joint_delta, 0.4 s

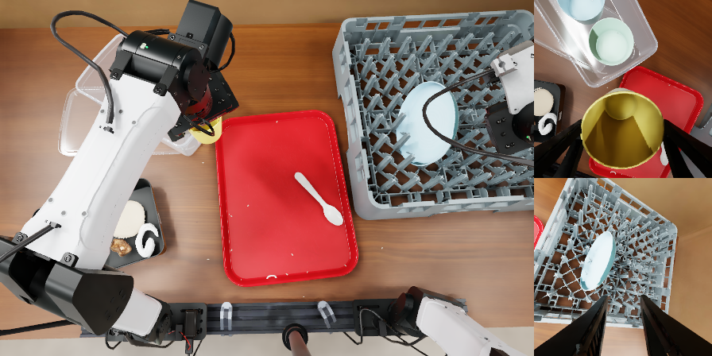R joints -17 73 84 -60 0 -41, 318 -346 321, 61 -18 -77, 26 -87 42, 35. L joints -22 100 102 -76 -12 -50, 362 141 246, 30 8 -95, 47 -88 8, 76. Camera 65 29 789, 30 -1 -95, -2 -100 0

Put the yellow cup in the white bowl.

R500500500500500500501 L576592629465524594496
